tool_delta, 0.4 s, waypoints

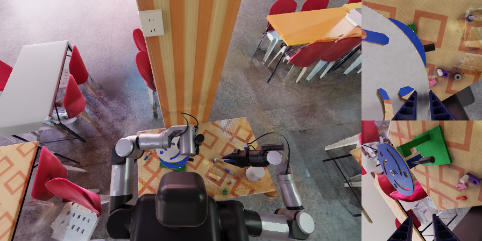R 242 968 263, -72 65 22, 50 72 -48, 24. L 28 920 302, 7 98 20, 91 2 -41, 16. Camera 1314, -2 88 48, 100 2 0

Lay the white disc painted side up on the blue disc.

R500500500500500500499 L479501601500500500484
